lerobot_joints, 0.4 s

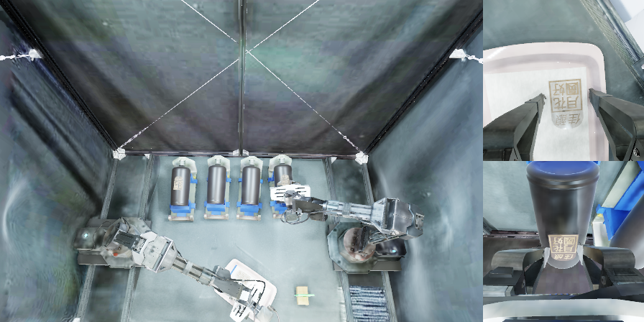R joints -19 -6 36 -47 53 -85, 233 -186 146, 63 4 -77, -7 100 -1, 35. L joints -21 38 -11 -7 42 17, -225 -54 14, -20 -29 -94, -83 56 0, 47. Camera -227 -1 1260, 45 0 -89, 2 -100 1
{"right_j1.pos": -19.0, "right_j2.pos": -6.4, "right_j3.pos": 36.3, "right_j4.pos": -47.0, "right_j5.pos": 53.1, "right_j6.pos": -84.6, "right_grip.pos": 57, "left_j1.pos": -20.8, "left_j2.pos": 38.4, "left_j3.pos": -10.5, "left_j4.pos": -7.0, "left_j5.pos": 41.7, "left_j6.pos": 16.5, "left_grip.pos": 77}

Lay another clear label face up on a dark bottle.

{"right_j1.pos": -19.0, "right_j2.pos": -6.4, "right_j3.pos": 36.6, "right_j4.pos": -47.2, "right_j5.pos": 53.0, "right_j6.pos": -84.5, "right_grip.pos": 50, "left_j1.pos": -20.7, "left_j2.pos": 38.8, "left_j3.pos": -10.3, "left_j4.pos": -6.7, "left_j5.pos": 42.2, "left_j6.pos": 16.3, "left_grip.pos": 76}
